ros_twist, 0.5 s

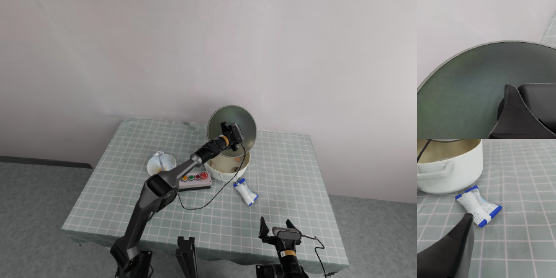R 165 -262 139, 95 11 -29, 6 -99 -16, 100. L 534 -102 242, 80 -54 -25, -54 -49 -68, 40. Camera -123 -6 928, 65 4 -76, 10 -99 3

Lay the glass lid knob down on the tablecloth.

right_twist: {linear: {x: 0.002, y: 0.000, z: 0.008}, angular: {x: 0.02, y: 0.00, z: 0.00}}
right_gripper: {position: 0.100}
left_twist: {linear: {x: 0.015, y: -0.036, z: 0.011}, angular: {x: 0.35, y: -0.58, z: -0.17}}
left_gripper: {position: 0.020}
